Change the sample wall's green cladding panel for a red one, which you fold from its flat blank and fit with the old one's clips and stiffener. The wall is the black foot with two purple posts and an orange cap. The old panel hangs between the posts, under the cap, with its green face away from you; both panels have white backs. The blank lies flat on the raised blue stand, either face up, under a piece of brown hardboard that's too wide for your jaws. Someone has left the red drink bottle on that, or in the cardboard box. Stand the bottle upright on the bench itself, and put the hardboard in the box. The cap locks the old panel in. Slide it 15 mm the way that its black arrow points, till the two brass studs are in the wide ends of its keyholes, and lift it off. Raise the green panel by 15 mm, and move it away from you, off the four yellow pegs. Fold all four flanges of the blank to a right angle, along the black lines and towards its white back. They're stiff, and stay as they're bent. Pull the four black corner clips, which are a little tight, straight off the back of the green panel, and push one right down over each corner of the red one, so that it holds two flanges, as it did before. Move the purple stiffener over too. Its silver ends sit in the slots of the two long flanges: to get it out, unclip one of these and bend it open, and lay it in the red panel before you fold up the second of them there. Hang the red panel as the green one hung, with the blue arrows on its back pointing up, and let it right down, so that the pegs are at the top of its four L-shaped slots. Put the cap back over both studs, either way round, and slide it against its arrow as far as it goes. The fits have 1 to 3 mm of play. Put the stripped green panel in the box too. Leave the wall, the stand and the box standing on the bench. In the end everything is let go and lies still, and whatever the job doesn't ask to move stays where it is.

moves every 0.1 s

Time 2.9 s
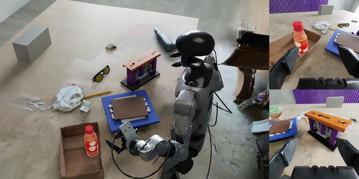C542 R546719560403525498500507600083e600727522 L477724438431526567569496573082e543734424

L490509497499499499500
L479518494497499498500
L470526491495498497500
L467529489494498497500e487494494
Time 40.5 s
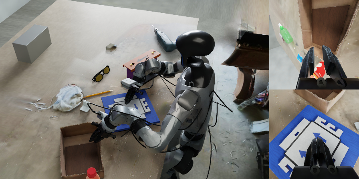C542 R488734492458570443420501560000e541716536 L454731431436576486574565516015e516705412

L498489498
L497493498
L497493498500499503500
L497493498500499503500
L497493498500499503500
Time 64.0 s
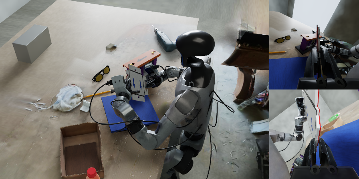C542 R509725515440479423431562537005e581727538 L491701497514504599593465488005e513718425

R482493502503504495496 L486495500501484520496
R482492502503504496496 L487495500501484519496
R481491502503504496496 L486494500501484519496
R482492501502504496496 L486494500500484519496
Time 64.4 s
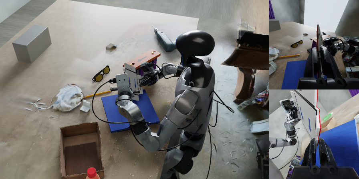C542 R502724517433487427439565544005e577727540 L487700497497505600599486504005e515720423

R482491500502504497496 L486495500500484519496
R482492500502504497496 L486496499501483519496
R481492500502504497496 L486496499501483519496
R481491500502504497496 L486495500501483519496
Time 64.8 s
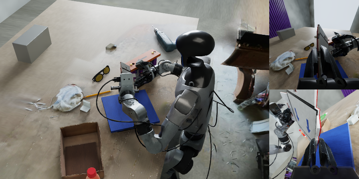C542 R496723517428495431446567551005e572726541 L483698497478503598597508521005e518722423

R481491500501504497496 L486495501500484518496
R481492500501504496496 L487496501501484518496
R481492500501504496496 L487496501501484518496
R481492500501504497496 L488496501501484519496
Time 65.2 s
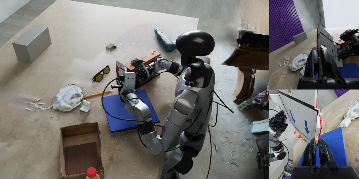C542 R489722519423502436453567558005e567726541 L478697497462497592588527538005e519724424

R481491499500504497496 L488496501500484519496
R481491499500505497496 L488496501500483519496
R481491498500505497496 L488496501501483518496
R481491498500505497496 L489496501501484518496
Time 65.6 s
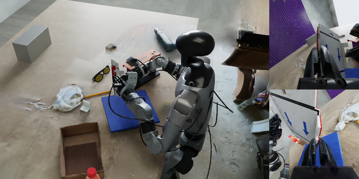C542 R481720520419508442462568563005e561725541 L473696498447487584572545553005e520726426

R480492498500504497496 L489496501501484519496
R481492498500504497496 L488496501500484519496
R481492498500504497496 L489496502500484519496
R481492497499504497496 L489496503500485519496
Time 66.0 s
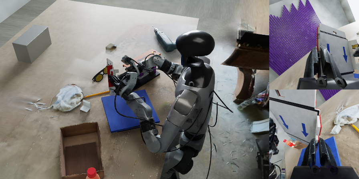C542 R474719520415513449470568567005e555723540 L468695498436476572550558564005e520727428

R480492498499505497496 L489495503500485519496
R480492497499505497496 L490495503499485519496
R480491497499504497496 L491495503499485519496
R480491497500504497496 L491495503500485519496
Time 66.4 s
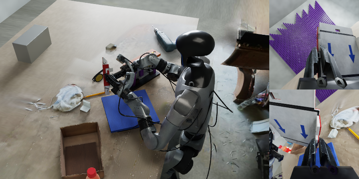C542 R467717521412518456479568570005e549721538 L464694498430462560525566571005e519728432

R480492497499504497496 L491495503500485519496
R480492496499505497496 L491496504499485519496
R480492497499505497496 L491496504499485520496
R479491497500505497496 L491495505499485520496
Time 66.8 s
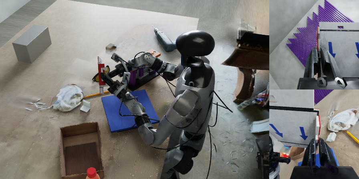C542 R460716521410523463488569572005e543718535 L459693499429448547498569572005e517728438

R479491497499505498496 L492494505499486520496
R480492494499504497496e482489488 L489496502498484519496
R488495492 L493498501499489513495
R494495496 L500498502499495507494
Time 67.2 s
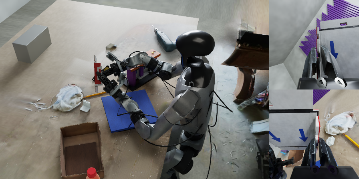C542 R455715522409527470496569572005e538715533 L455692499432437537475568569008e514727443

R499494494 L505498504499500504493
R498492493499498502496 L505496503499501503493
R498492493499498502496 L505496503500501503493
R499492493499498502496 L505495503500501503493
R499492493499497502496 L506495503500501503493
R499492493500497503496 L506495503500501503493
R499492493500497502496 L506495503500501503493
R498491493500498503496 L505495503500501503493
R499492493500498502496 L505495503500501503493
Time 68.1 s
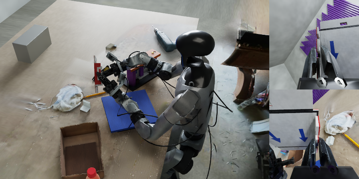C542 R455716522409527470497569572005e538715533 L455692499432437537474568569008e514727444

R499492493500498502496 L505496503
R499492493500497502496 L505496503
R499492493499497502496 L505496503
R498492493499497502496 L505496503
R498492493499498502496 L505496503
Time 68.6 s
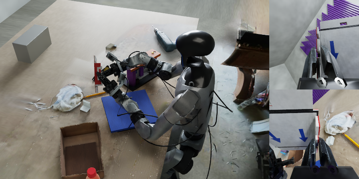C542 R455716522409527469497569572005e538715533 L455692499432437537474568569008e514727444

R499492493500498502496 L505496503
R499492493500498502496 L505496503
R499492493500498502496 L505496503
R499493493499498502496 L505496503
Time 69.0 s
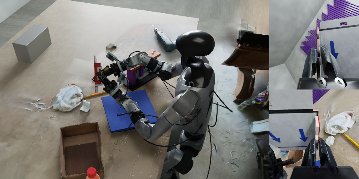C542 R455716522409528470497569572005e538715533 L455692499432437537474568569008e514727444

R499493493499498502496 L505496503
R499493493499497502496 L505496503
R499493493499497502496 L504497503
R499493493499498502496 L504497503
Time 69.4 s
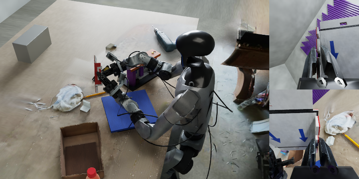C542 R455716522409527470497569572005e538715533 L455692499432436537474568568008e514727444

R499493493500498502496 L504497503
R499493493500498502520 L504497503
R499493493500498502520 L504497503
R499493493499497502514 L502497501501500501494
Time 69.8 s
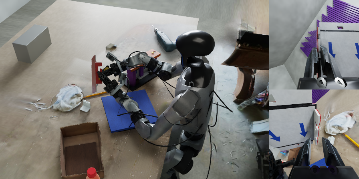C542 R454715522409527470497569572023e538715532 L456692500433436538474568569005e514727444

R499493494499497502500 L501497499
R499495495 L501497499
R500496496 L500497499
R500497497 L500497499
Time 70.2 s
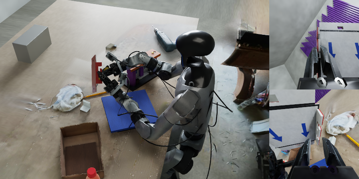C542 R454715521409526468495570572023e538715533 L456692500433436538474568568005e514727444

R511493501 L501497499
R522490505 L501497499
R526484508504499508500 L501497499
R524479506509498514500 L501497499
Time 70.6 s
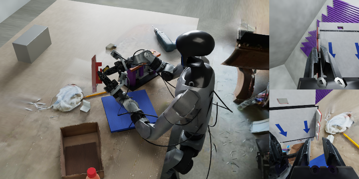C542 R461712523408524469492567574023e542718535 L456692500433436538474568569005e514727444

R525471502514494522500 L501497499
R527467499517491525500 L500498499
R536465494517487524506 L493499490502507493496
R544463493515485521506 L486501482503514485496
